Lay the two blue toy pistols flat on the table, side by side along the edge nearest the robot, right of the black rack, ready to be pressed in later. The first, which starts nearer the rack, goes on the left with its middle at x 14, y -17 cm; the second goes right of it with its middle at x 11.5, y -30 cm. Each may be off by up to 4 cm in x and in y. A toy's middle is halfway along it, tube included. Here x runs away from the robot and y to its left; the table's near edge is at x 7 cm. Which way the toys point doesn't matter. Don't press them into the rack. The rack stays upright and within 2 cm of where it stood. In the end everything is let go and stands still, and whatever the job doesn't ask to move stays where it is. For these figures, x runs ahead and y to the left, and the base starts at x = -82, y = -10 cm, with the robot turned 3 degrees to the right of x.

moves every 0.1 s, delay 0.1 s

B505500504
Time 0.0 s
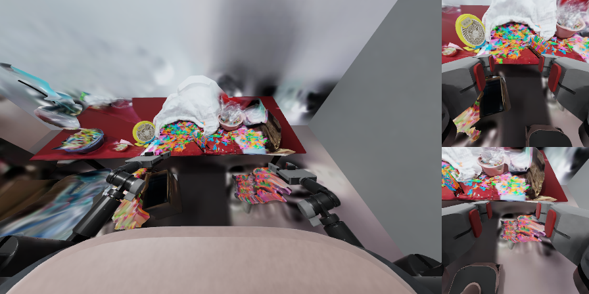C551 R603688364501567574600498500105e607625227 L392686384497566575600501503105e392623246 E500550

L502499501 B510500506
L502499501 B515501508
B518501509
B519501509
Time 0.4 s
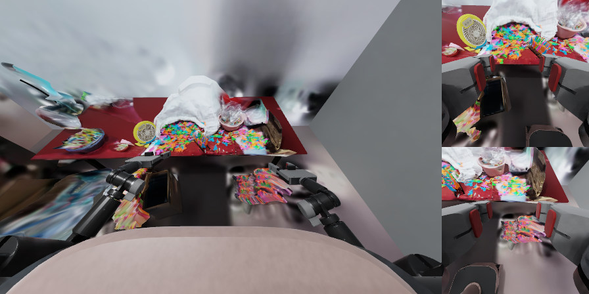C551 R603688364501567574600498500106e607625227 L392686384497566575600501503106e392623246 E500550

B520502509
B520502509
B520502509
B520502510
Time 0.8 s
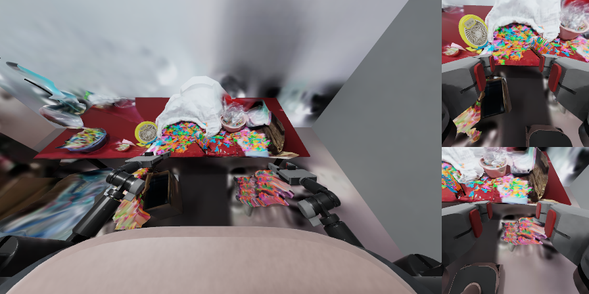C551 R603688364501567574600498500106e607625227 L392686384497566575600501503106e392623246 E500550

B519502510
B519502510
B519502510
B519502509
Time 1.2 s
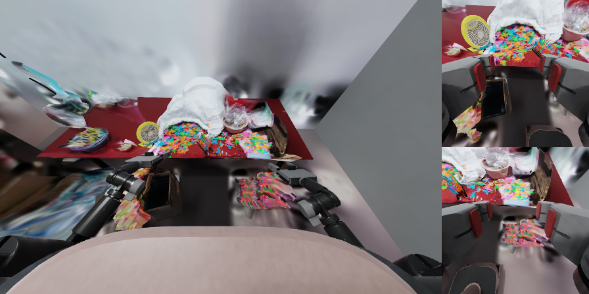C551 R603688364501567574600498500106e607625227 L392686384497566575600501503106e392623246 E500550

B520502509
B520502509
B520502509
B520502510
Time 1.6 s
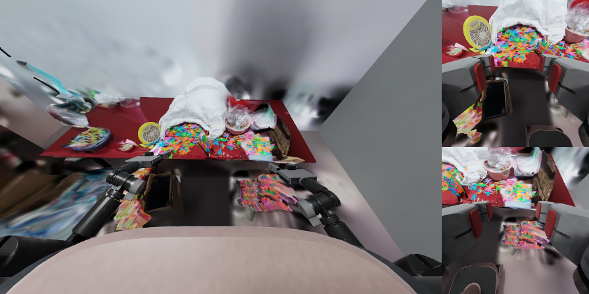C551 R603688364501567574600498500106e607625227 L392686384497566575600501503106e392623246 E500550

B520503510
B520503510
B520503510
B519502509
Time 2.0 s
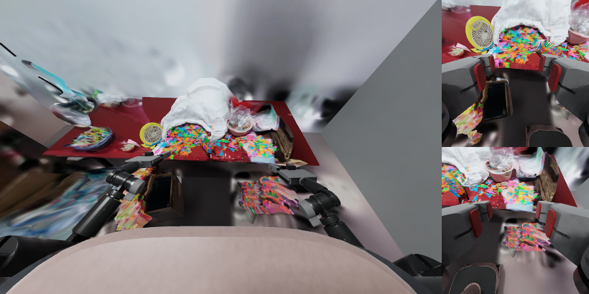C551 R603688364501567574600498500106e607625226 L392686384497566575600501503106e392623246 E500550

B519502509
B519502509
B519502509
B520502510
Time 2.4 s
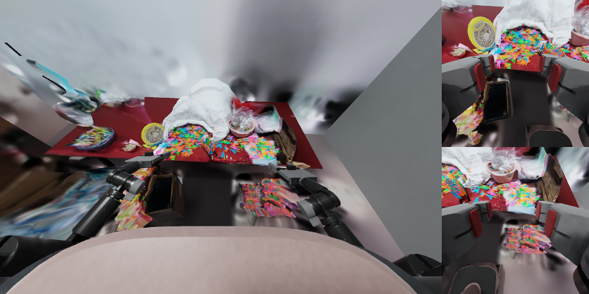C551 R603688364501567574600498500106e607625227 L392686384497566575600501503106e392623246 E500550

B520502510
B520502510
B520502510
B520502509
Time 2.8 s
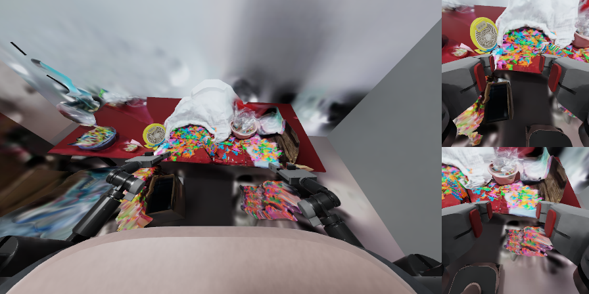C551 R603688364501567574600498500106e607625227 L392686384497566575600501503106e392623246 E500550

B520502509
B519502509
B519502509
B519502510
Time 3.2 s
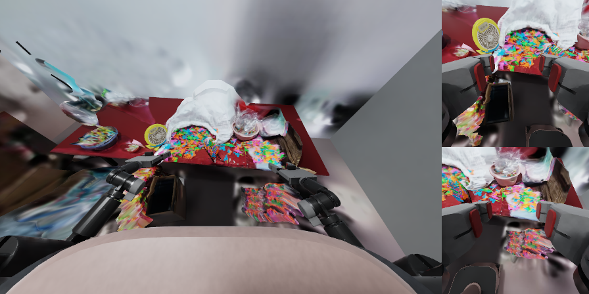C551 R603688364501567574600498500106e607625227 L392686384497566575600501503106e392623246 E500550

B520502510
B520502510
B520502509
B520502509
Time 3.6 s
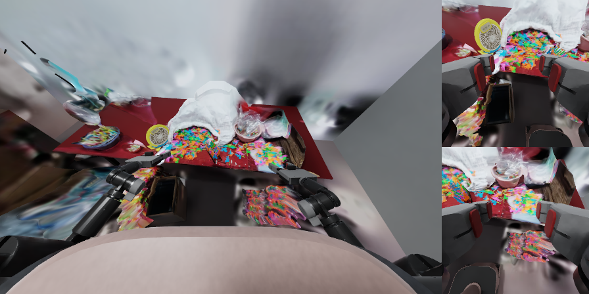C551 R603688364501567574600498500106e607625227 L392686384497566575600501503106e392623246 E500550

B520502509
B520502510
B520502510
B519502510
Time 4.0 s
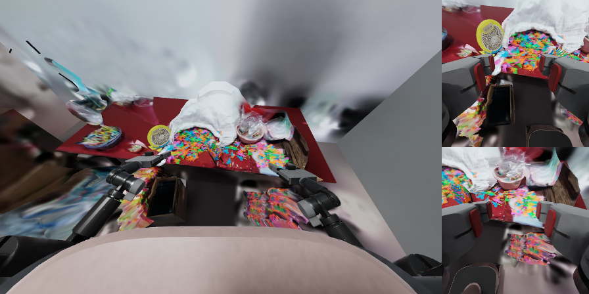C551 R603688364501567574600498500106e607625226 L392686384497566575600501503106e392623246 E500550

B519502510
B519502509
B519502509
B520502509
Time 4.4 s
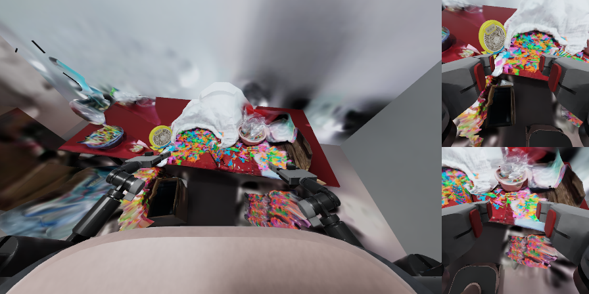C551 R603688364501567574600498500106e607625227 L392686384497566575600501503106e392623246 E500550

B520502509
B520502510
B520502510
B520502510
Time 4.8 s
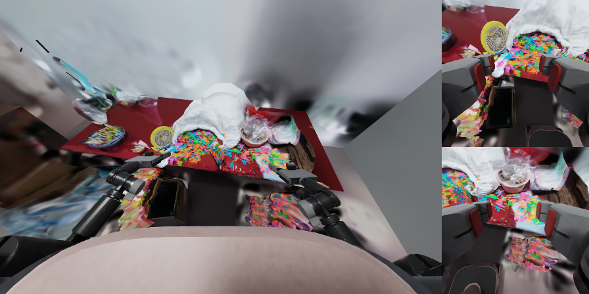C551 R603688364501567574600498500106e607625227 L392686384497566575600501503106e392623246 E500550

B520502510
B520502509
B519502509
B519502509
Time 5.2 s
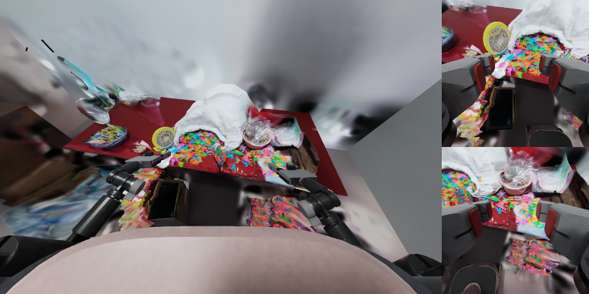C551 R603688364501567574600498500106e607625227 L392686384497566575600501503106e392623246 E500550

B519502509
B520502510
B520502510
B520502510
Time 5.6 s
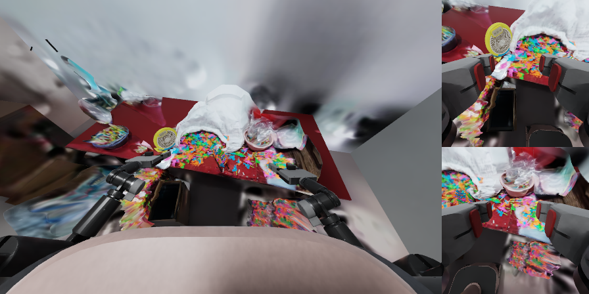C551 R603688364501567574600498500106e607625226 L392686384497566575600501503106e392623246 E500550

B520502509
B520502509
B520501509
B520501509
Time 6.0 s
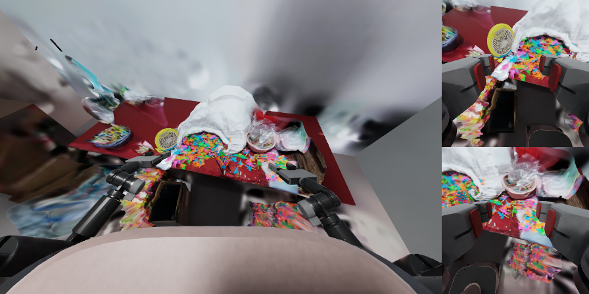C551 R603688364501567574600498500106e607625227 L392686384497566575600501503106e392623246 E500550

B520501510
B519502510
B519502510
B519502510
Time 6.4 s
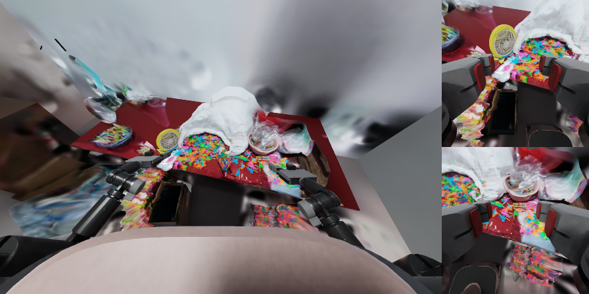C551 R603688364501567574600498500106e607625227 L392686384497566575600501503106e392623246 E500550

B520502509
B520502509
B520502509
B520502509
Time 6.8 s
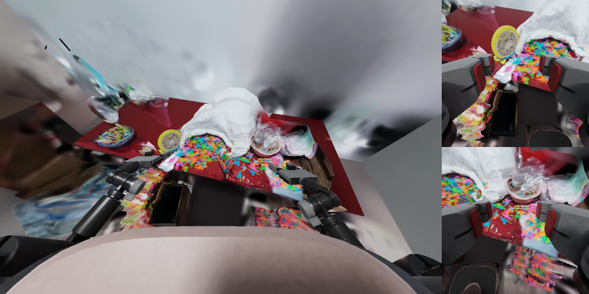C551 R603688364501567574600498500106e607625227 L392686384497566575600501503106e392623246 E500550

B520502510
B520502510
B520502510
B520501510
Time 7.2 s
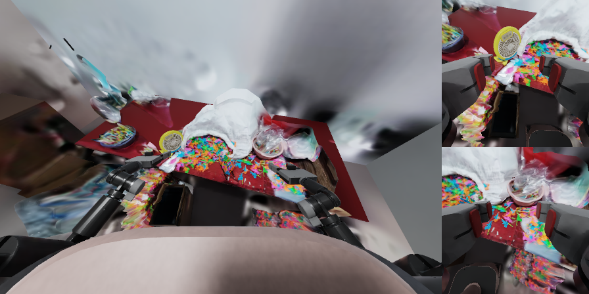C551 R603688364501567574600498500106e607625227 L392686384497566575600501503106e392623246 E500550

B520501509
B519501509
B519502509
B519502509
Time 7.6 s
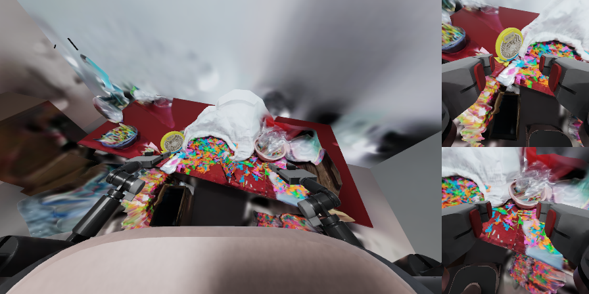C551 R603688364501567574600498500106e607625227 L392686384497566575600501503106e392623246 E500550

B520502510
B520502510
B520502510
B520502509
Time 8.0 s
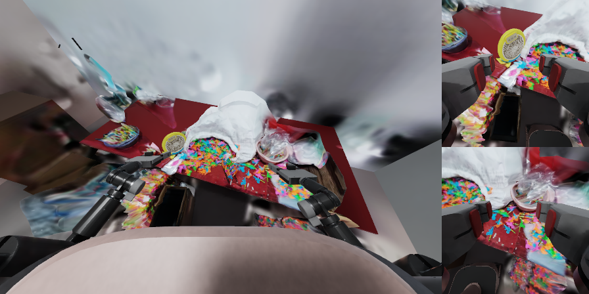C551 R603688364501567574600498500106e607625226 L392686384497566575600501503106e392623246 E500550

B520502509
B520501509
B520501510
B520501510
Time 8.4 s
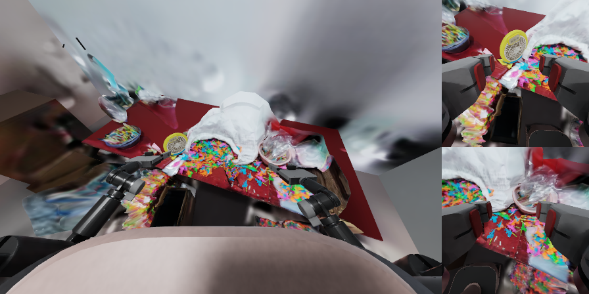C551 R603688364501567574600498500106e607625227 L392686384497566575600501503106e392623246 E500550

B520502509
B520502509
B520502509
B519502510
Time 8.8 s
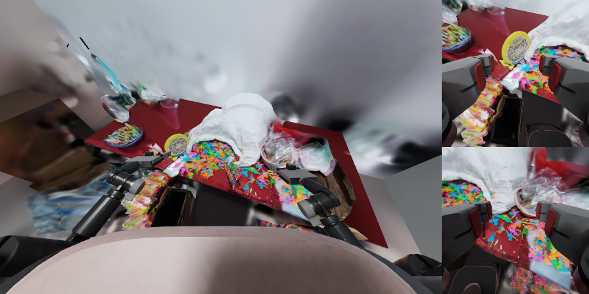C551 R603688364501567574600498500106e607625227 L392686384497566575600501503106e392623246 E500550

B519501510
B519501510
B520501509
B520502509
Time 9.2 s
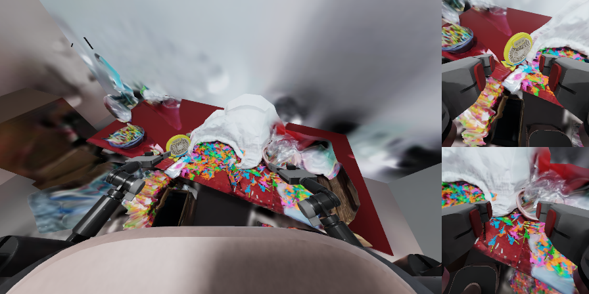C551 R603688364501567574600498500106e607625227 L392686384497566575600501503106e392623246 E500550

B520502509
B520502510
B520502510
B520501510
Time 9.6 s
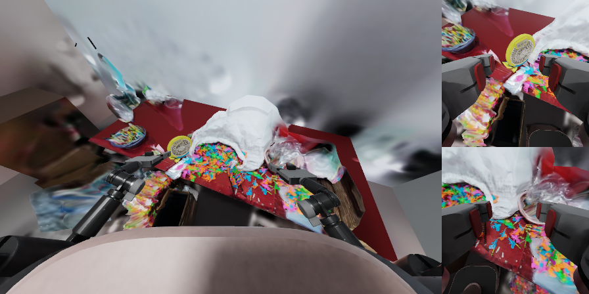C551 R603688364501567574600498500106e607625227 L392686384497566575600501503106e392623246 E500550

B520501509
B520501509
B520502509
B520502509
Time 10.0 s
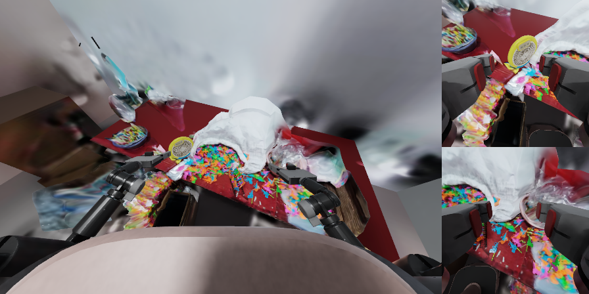C551 R603688364501567574600498500106e607625227 L392686384497566575600501503106e392623246 E500550

B520502510
B520501510
B520501510
B520501510
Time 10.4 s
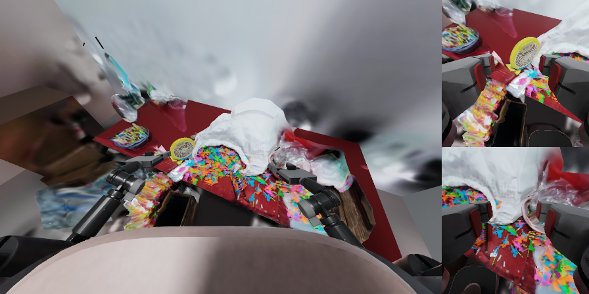C551 R603688364501567574600498500106e607625226 L392686384497566575600501503106e392623246 E500550

B519502509
B519502509
B519502509
B520501509
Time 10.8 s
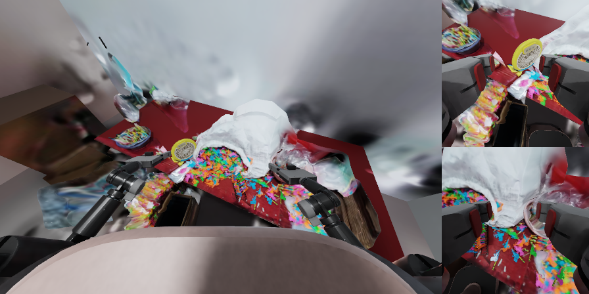C551 R603688364501567574600498500106e607625227 L392686384497566575600501503106e392623246 E500550

B520501510
B515501507
B510501505
B505500503
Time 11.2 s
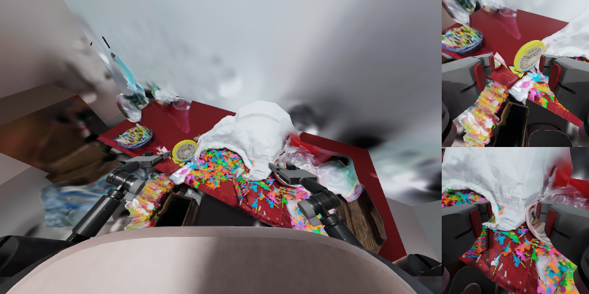C551 R603688364501567574600498500106e607625226 L392686384497566575600501503106e392623246 E500550

hold
hold
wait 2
R500507500e500507500 L500507500e500507500
R500514500e500514500 L499514500e500514500
